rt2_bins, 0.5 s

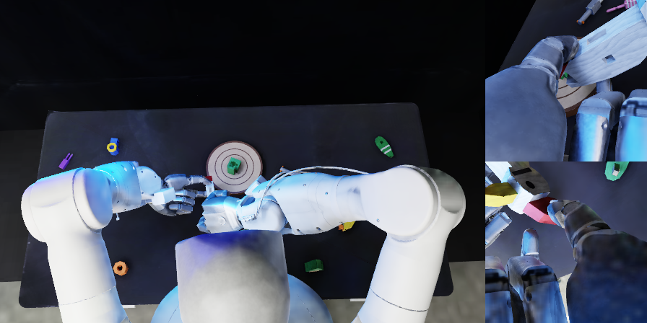R 333 65 171, 41 20 -89, 9 -98 -19, 24, tips -46 -78 200, -44 -109 199, -26 -75 100, -5 -78 94, 13 -85 83. L 425 90 113, 14 -99 -10, -37 4 -93, 33, tips -44 76 196, -46 121 198, -25 76 99, -4 79 94, 15 84 84. Camera 67 -8 1231, 36 0 -93, -1 -100 -1

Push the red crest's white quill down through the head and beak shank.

0 122 117 142 132 142 117 96 122 141 131 122 111 131 128 128 128 128 128 128 128 128 128 128 128 128 128 128 128 255 128 128 128 128 128 128 128 128 128 128 128 128 128 128 128
